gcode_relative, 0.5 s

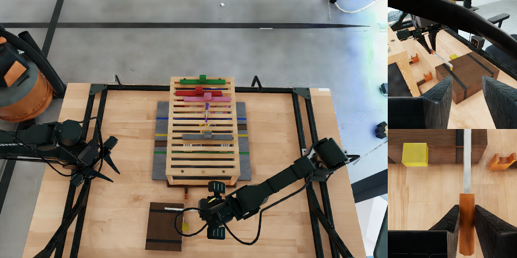R -175 -26 61, 1 53 -85, 100 -3 0, 14. L -91 270 218, -52 -77 -36, -83 56 0, 28. Camera -297 12 1047, 41 1 -91, 2 -100 0

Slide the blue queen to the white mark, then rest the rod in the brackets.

T1 G91 G1 X11.2 Y-12.1 Z-3.0 A-2.5 B0.5 C-6.8 S0.0
T2 G91 G1 X0.0 Y0.0 Z0.0 A0.0 B0.0 C0.0 S28.2
